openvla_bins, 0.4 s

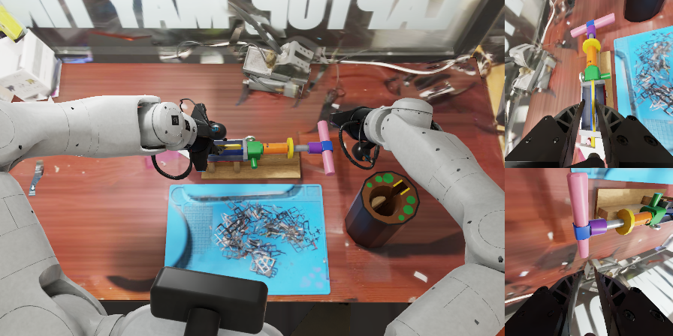R 203 -111 1127, -37 -15 92, -91 -14 -39, 23. L -68 -61 1105, 46 8 88, 4 99 -11, 22. Camera 1121, 0 -42 -91

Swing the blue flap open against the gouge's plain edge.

128 128 128 128 128 128 70 127 117 133 103 129 128 68
